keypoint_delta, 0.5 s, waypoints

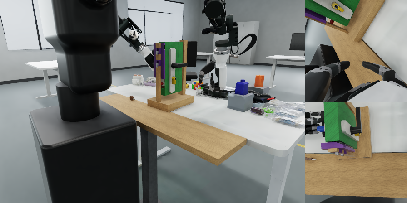R 208 181 804, -60 61 52, 71 70 -1, 22, tips -3 115 203, -4 157 209, -13 120 143, -34 125 145, -52 130 146. L 78 107 1094, 70 -1 -71, 37 86 34, 39, tips 10 106 207, 12 166 213, 20 120 144, 41 126 145, 59 131 145. Camera 348, 0 30 95, 100 1 0

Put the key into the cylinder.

R500500500497497500503503500t500501500i500500500 L504517506500507501498499498t500500500i500500500m500500500
